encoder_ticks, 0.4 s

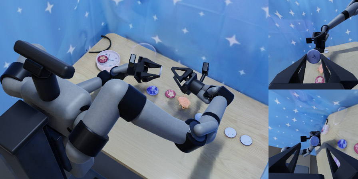R joints -33 48 -32 -74 81 53 -68, 486 -150 191, 16 99 -1, 32 -6 -95, 74. L joints 4 10 -19 -91 6 -32 -54, 471 -79 177, 25 -94 25, -89 -32 -33, 43. Camera -330 -496 1177, 52 35 -78, 56 -83 0
1667,2593,1681,1202,2966,2652,1279,74,2091,2161,1827,1007,2118,1685,1435,43

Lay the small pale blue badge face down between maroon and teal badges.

1677,2563,1686,1218,2971,2663,1247,74,2092,2105,1830,1069,2132,1615,1419,0
